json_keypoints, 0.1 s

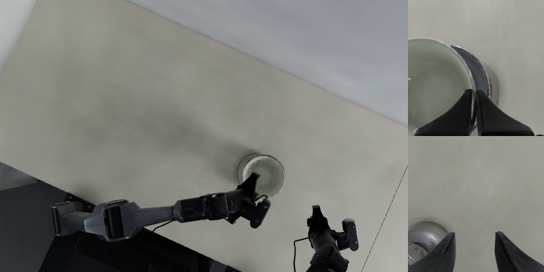R 305 -398 203, 23 -5 -97, -81 -56 -17, 36. L 306 -197 190, 24 -49 -84, -96 2 -28, 4. Camera 373 -3 1327, 3 1 -100, 42 -91 0
{"right": {"points": [276.7, -392.4, 320.0, 327.5, -382.4, 208.1, 281.7, -413.8, 198.7]}, "left": {"points": [277.7, -139.1, 291.5, 294.9, -197.1, 187.2, 317.5, -197.5, 193.8]}}

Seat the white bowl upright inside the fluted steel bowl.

{"right": {"points": [276.7, -392.4, 319.9, 327.9, -382.1, 208.2, 281.4, -414.1, 198.6]}, "left": {"points": [278.1, -145.6, 281.1, 297.3, -206.4, 178.9, 316.5, -206.9, 184.8]}}
